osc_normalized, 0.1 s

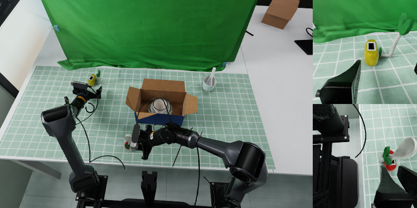R 159 106 124, 3 58 -82, 100 -4 0, 25. L 512 410 42, 92 -12 -37, -13 -99 -2, 99. Camera -121 29 938, 52 1 -85, 6 -100 3

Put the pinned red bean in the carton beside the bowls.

[0.002, 0.003, -0.004, 0.003, -0.003, 0.001, 0.51, 0.000, 0.000, 0.000, 0.005, 0.001, 0.005, -1.00]
